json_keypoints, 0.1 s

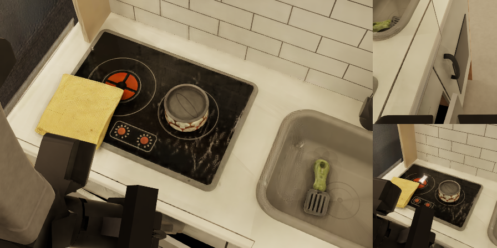R 230 -63 32, 36 -72 -59, -93 -28 -24, 0. Camera 92 -169 675, 43 19 -88, 41 -91 0
{"arm": {"points": [186.3, 22.9, 102.9, 239.2, -60.7, 34.2, 220.5, -66.2, 29.4]}}

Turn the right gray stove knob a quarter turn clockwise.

{"arm": {"points": [188.2, 23.1, 103.3, 241.4, -58.3, 32.3, 222.8, -63.9, 27.6]}}
